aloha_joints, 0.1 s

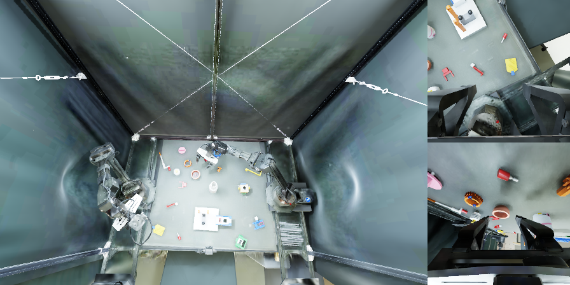R joints -32 40 -22 33 65 76, 193 66 80, -36 38 -85, -51 -84 -16, 63. L joints -59 -36 16 11 94 -27, -147 332 334, -14 -29 -95, -86 51 -3, 64. Camera -196 16 1252, 43 -2 -90, 1 -100 3
[-1.030, -0.633, 0.277, 0.185, 1.639, -0.472, 1.00, -0.551, 0.698, -0.391, 0.580, 1.138, 1.328, 0.98]

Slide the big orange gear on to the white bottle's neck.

[-1.030, -0.633, 0.277, 0.185, 1.639, -0.472, 1.00, -0.541, 0.713, -0.425, 0.532, 1.083, 1.531, 1.00]
